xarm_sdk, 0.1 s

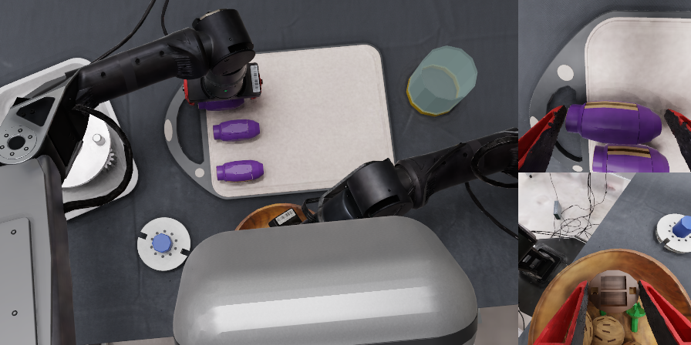R 170 15 82, -33 63 -71, 88 48 2, 46. L 455 62 29, -1 6 -100, -1 -100 -6, 91. Camera 154 39 1038, 17 -2 -99, -12 -99 0
right.set_servo_cartesian([170.5, 14.8, 82.3, 178.7, -45.0, 119.3])
right.set_gripper_position(430)
left.set_servo_cartesian([454.8, 61.8, 29.1, -176.6, 0.4, -0.5])
left.set_gripper_position(846)

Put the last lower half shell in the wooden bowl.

right.set_servo_cartesian([158.2, 23.1, 60.0, 179.9, -45.4, 118.4])
right.set_gripper_position(273)
left.set_servo_cartesian([454.8, 61.9, 29.2, -176.5, 0.4, -0.6])
left.set_gripper_position(847)
